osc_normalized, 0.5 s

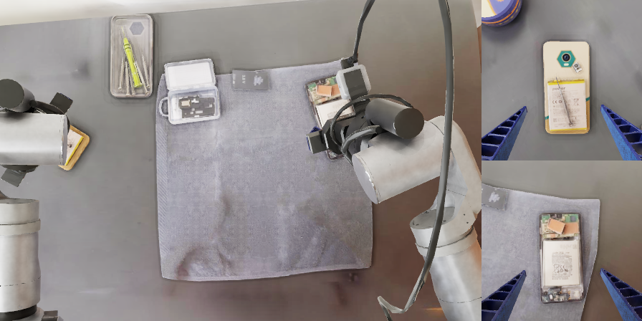R 484 -203 54, 43 9 -90, 22 -97 1, 103. L 487 345 52, 22 33 -92, 83 -56 0, 103. Camera 313 -29 861, 14 2 -99, -6 -100 -3

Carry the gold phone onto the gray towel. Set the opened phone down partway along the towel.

[0.093, 0.019, -0.201, 0.007, 0.007, -0.014, -0.89, 0.081, 0.060, -0.205, -0.001, 0.010, 0.011, -0.89]
